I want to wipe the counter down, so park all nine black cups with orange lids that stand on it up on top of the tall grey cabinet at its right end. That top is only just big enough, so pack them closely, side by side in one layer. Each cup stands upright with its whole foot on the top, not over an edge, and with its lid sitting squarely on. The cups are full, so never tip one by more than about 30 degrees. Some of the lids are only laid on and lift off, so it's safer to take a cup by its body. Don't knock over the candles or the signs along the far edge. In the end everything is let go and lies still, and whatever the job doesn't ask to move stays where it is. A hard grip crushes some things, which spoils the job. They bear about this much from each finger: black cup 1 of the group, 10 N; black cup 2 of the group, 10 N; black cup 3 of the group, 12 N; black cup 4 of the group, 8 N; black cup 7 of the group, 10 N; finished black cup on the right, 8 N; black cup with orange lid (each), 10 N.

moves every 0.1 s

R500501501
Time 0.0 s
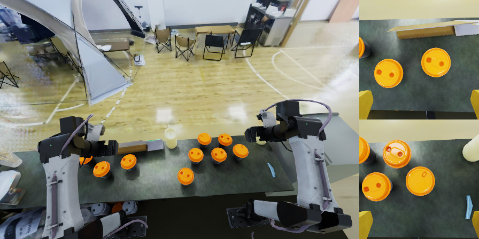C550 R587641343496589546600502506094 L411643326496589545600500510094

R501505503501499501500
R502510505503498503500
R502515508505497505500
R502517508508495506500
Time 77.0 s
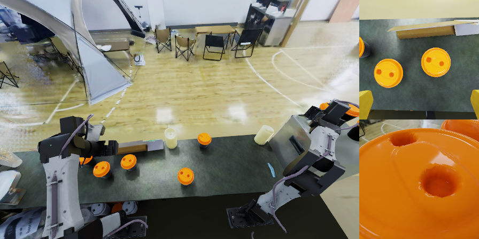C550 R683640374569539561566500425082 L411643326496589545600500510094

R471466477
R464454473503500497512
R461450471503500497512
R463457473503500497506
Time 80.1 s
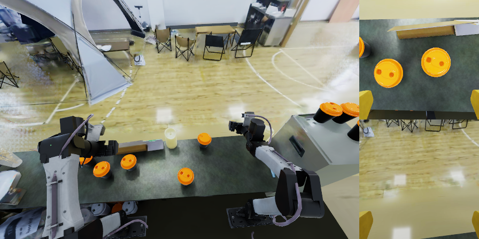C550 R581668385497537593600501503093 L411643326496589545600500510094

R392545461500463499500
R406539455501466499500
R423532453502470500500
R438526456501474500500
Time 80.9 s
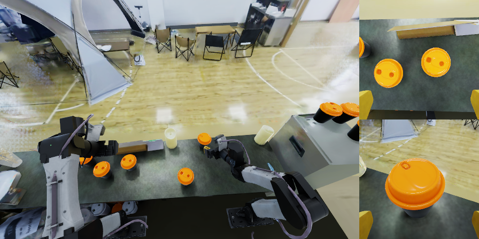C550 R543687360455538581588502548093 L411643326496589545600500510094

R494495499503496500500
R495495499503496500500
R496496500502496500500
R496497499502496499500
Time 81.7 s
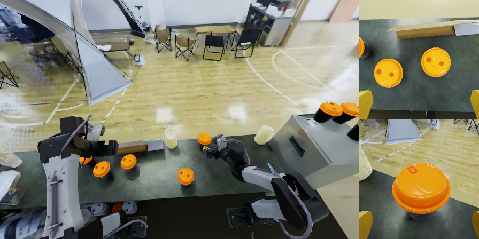C550 R541686360452536580586501551093 L411643326496589545600500510094

hold
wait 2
R498511505
R495521509
R495532510497501499500
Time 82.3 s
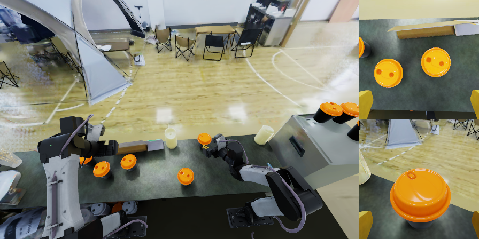C550 R540688363451533581586501551093 L411643326496589545600500510094

R495534509495501498500
R494527510496501499500
R493521513
R492516517
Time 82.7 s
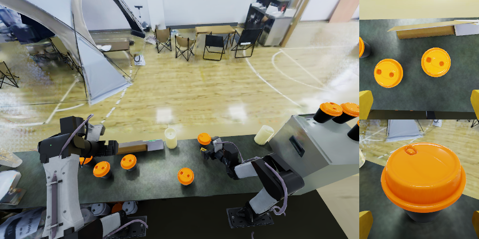C550 R539698364451537579585502552093 L411643326496589545600500510094

R491511520
R493507518
R494505517
R495503516
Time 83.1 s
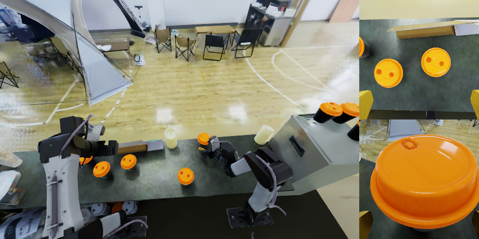C550 R536701367450537578585502553093 L411643326496589545600500510094

R495502516
R495503515
R495503515
R496503515
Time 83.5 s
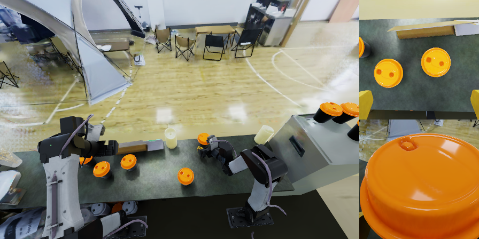C550 R535703370450537578585501553093 L411643326496589545600500510094

R497502514
R498500511
R498499509
R499498509
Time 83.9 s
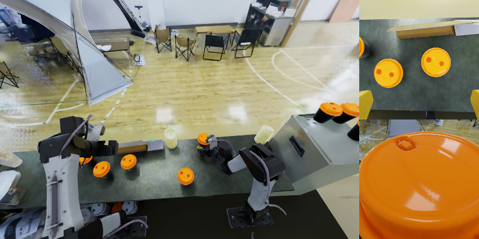C550 R534704371450537578585501553093 L411643326496589545600500510094

R499499508
R499499508
R499499508
R500499506
R500499504
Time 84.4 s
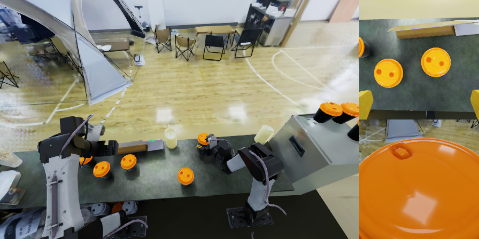C550 R534703373451536579586501552093 L411643326496589545600500510094

R500500502
hold
hold
hold
hold
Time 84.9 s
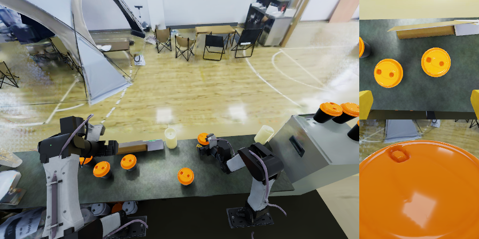C550 R534703373452536580586501551093 L411643326496589545600500510094

R500501500500500499478
R500501500500500499478
R500501500500500500489
hold
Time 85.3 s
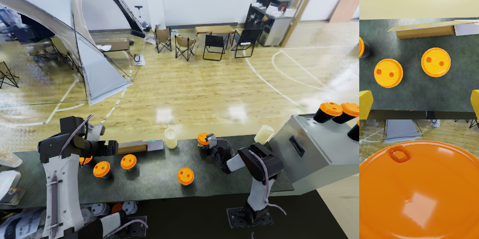C550 R534703373452536580586501551073 L411643326496589545600500510094

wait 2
R500499500
R500497500
R500492500
R500488500
R500477499
R501467499
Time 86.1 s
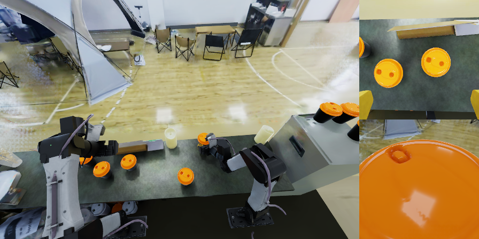C550 R534703372453540578586502551073 L411643326496589545600500510094

R500453500504499501500
R499443503506499502500
R498452504507500502500
R499466504507500502500
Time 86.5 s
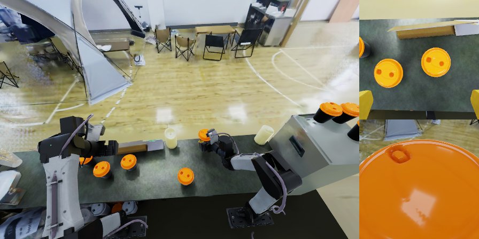C550 R534691373453539579586502551073 L411643326496589545600500510094

R500483502504500501500
R500488500
R500488500
R500487500503500501500
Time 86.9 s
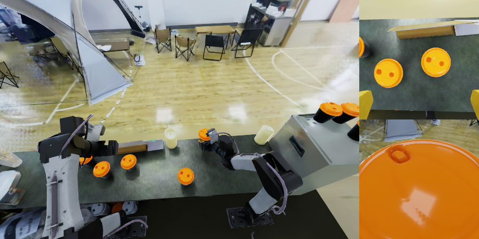C550 R534691373452539579586502551073 L411643326496589545600500510094

R500487501503500501500
R500490500
R500495500
hold
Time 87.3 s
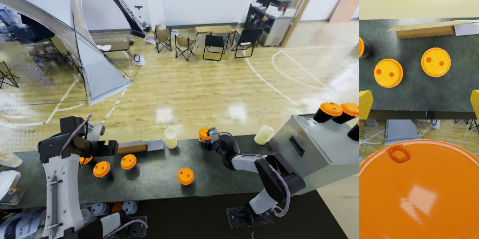C550 R534688373452536580586501551073 L411643326496589545600500510094

hold
hold
R510489497500503500500
R521478494500506500500
R537464491502512501500
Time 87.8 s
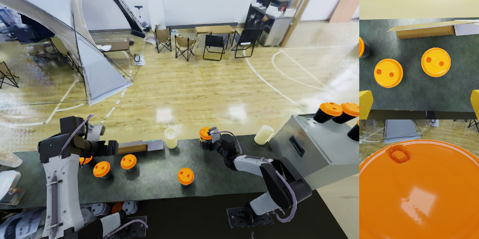C550 R536683371454538581587501549073 L411643326496589545600500510094

R551461488502516501500
R561465485501520501500
R563471483499521501500
R563476482498521500500
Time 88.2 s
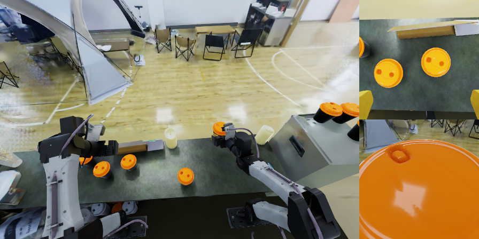C550 R554667367470535589595500532073 L411643326496589545600500510094

R563476483498521501500
R562470485499521501500
R560462486501520501500
R559458487502520501500
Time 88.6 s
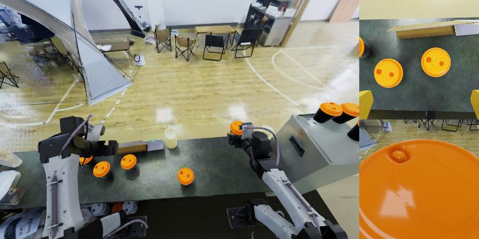C550 R575657361491538592600500510073 L411643326496589545600500510094

R559459487502520501500
R559461486502520501500
R559462485501519501500
R559462485501519501500
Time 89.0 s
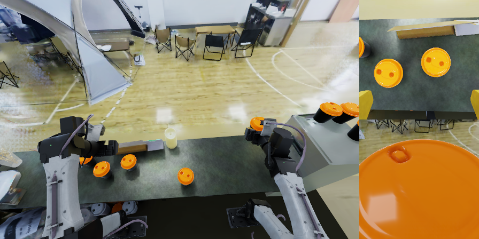C550 R596643356514537592599499486073 L411643326496589545600500510094

R558461487501518501500
R557463488501517501500
R556467491500515502500
R549476494499512502500
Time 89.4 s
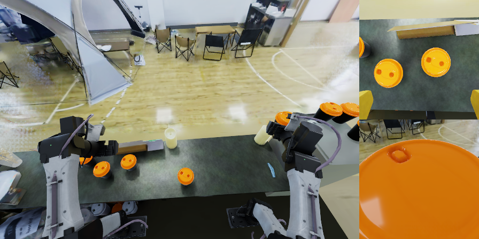C550 R616628351535534587593500463073 L411643326496589545600500510094

R542482497499510502500
R538486497498508502500
R528493500498505502500
R531497500499506501500
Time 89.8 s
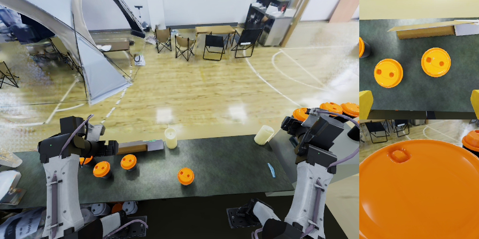C550 R628621349545534583588500452073 L411643326496589545600500510094

R535501499498507502500
R544502497498509502500
R533504499498506502500
R533506500498506502500
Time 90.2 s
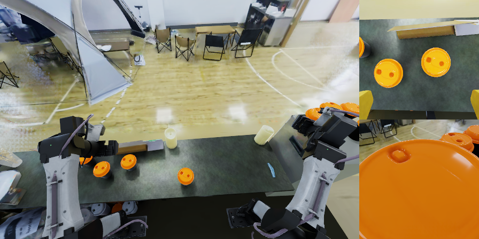C550 R639620347553535577582501443073 L411643326496589545600500510094

R538505500499507501500
R547506498499509501500
R537508500499507501500
R537507501499506501500
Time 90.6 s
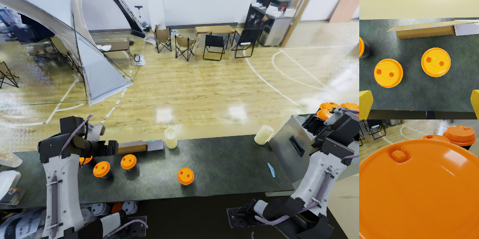C550 R650620346560536572576501435073 L411643326496589545600500510094

R541505501500507501500
R550505500500509501500
R539509501499507502500
R539514502499506502500
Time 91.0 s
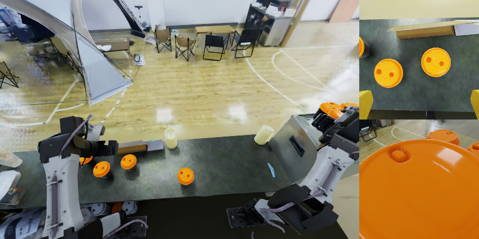C550 R662620346565535567571501430073 L411643326496589545600500510094

R542516503500506501500
R549520503500507501500
R538521503499505503500
R532525504499504503500
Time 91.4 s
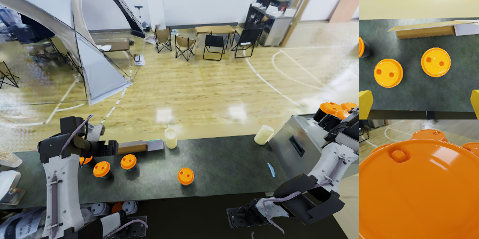C550 R673624348569535563568501426073 L411643326496589545600500510094

R529523505500503501500
R525521504
R522529503498502503500
R520531503498501504500
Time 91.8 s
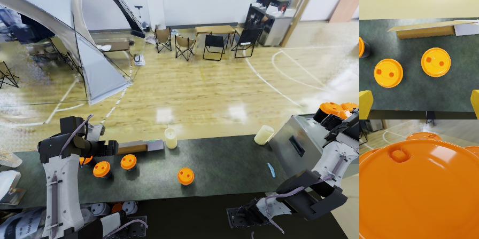C550 R678626350570533563567500425073 L411643326496589545600500510094

R519532503498501504500
R516532503497501504500
R514533503497500505500
R513534502497500505500
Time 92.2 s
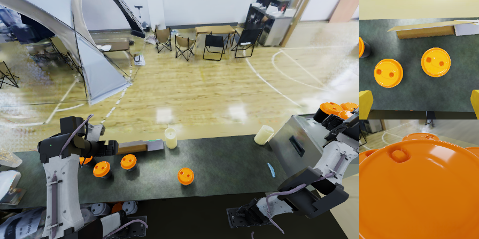C550 R681627351571532563566500425073 L411643326496589545600500510094

R513535502497500505500
R513537502497500505500
R513539502497500505500
R512539502496500506500
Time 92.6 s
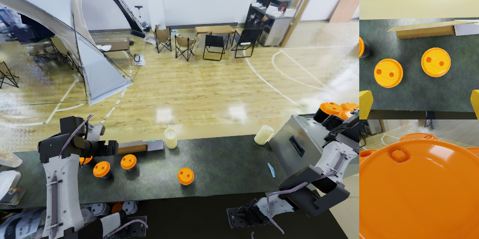C550 R683629351572531563566500425073 L411643326496589545600500510094

R510537501496500506500
R509533500496500506500
R508531499497500505500
R508531500497500505500
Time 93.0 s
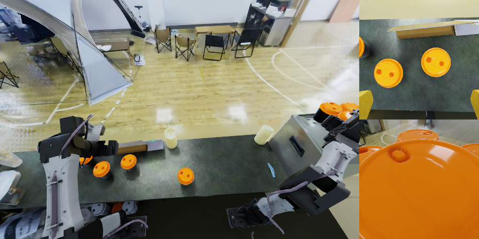C550 R683630351572531562566500425073 L411643326496589545600500510094

R507531500497500505500
R507531500496500506500
R506526500497500505500
R503516500498499503500
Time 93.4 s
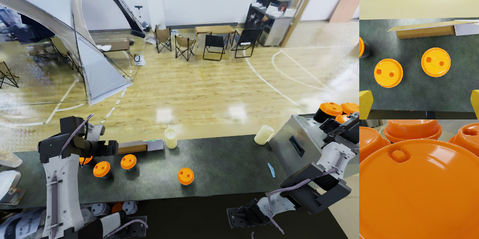C550 R685637351571536561565501424073 L411643326496589545600500510094

R500506500
hold
hold
hold
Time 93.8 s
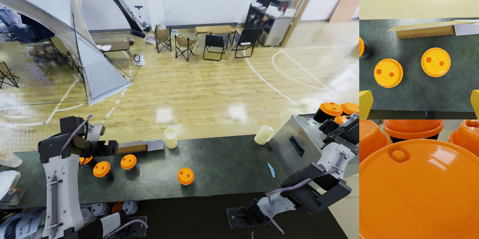C550 R685637351570537561566501425073 L411643326496589545600500510094

hold
hold
R500499500500501500509
R500499500500501500509
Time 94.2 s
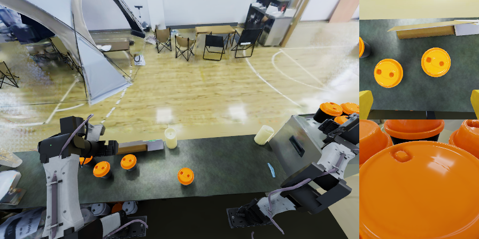C550 R685637351570536562566501425079 L411643326496589545600500510094

R500499500500501500505
hold
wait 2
R493493495
R486487490
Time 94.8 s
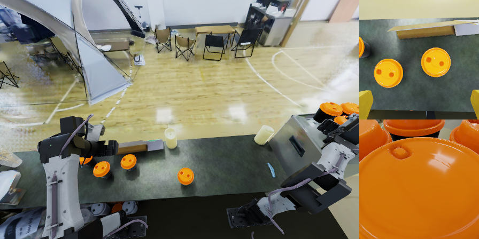C550 R685639351569539561566501425081 L411643326496589545600500510094

R480479485
R476469482502500497500
R472465479503500496500
R469466478502500497500
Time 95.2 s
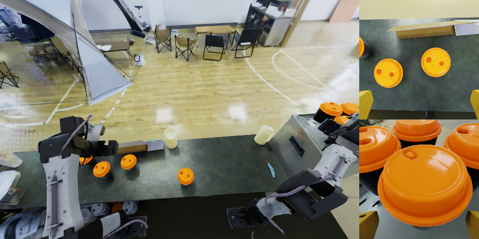C550 R678632346569538561566501425081 L411643326496589545600500510094

R463466475501500498513
R458462474501500498513
R460461477502500497506
R464460481503500496500
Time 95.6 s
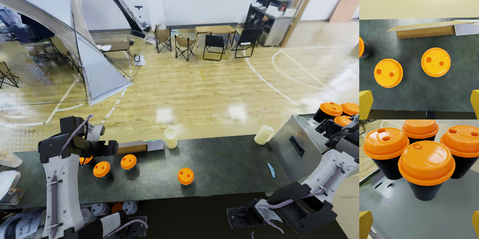C550 R666625338568541561566501425093 L411643326496589545600500510094

R478467489504501496500
R488473494504501495500
R494480498503501496500
R495483498503501497500
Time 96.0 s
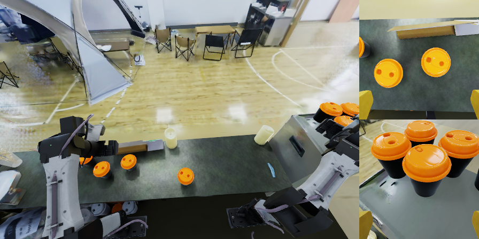C550 R663621336569540561566501425093 L411643326496589545600500510094

R495483498503500497500
R495483498503500497500
R495484499502500497500
R495488499502500497500
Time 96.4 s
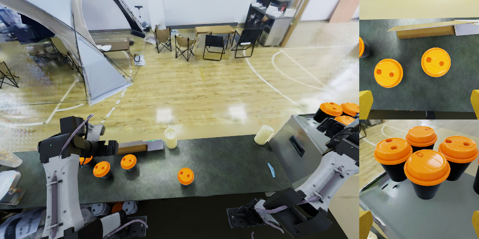C550 R662618335570537561566501425093 L411643326496589545600500510094

R498494499
hold
R501502500
R502502500
R502502500
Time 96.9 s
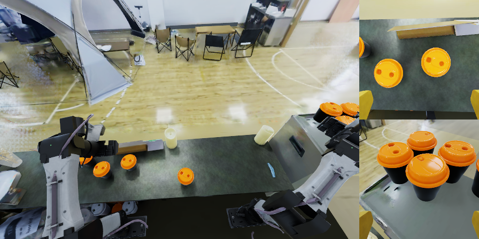C550 R662616335570536562566501425093 L411643326496589545600500510094

R501503500
R501503500
R501504500
R501504500
R501504500
R501504500
R500504503
R498505509499498501500
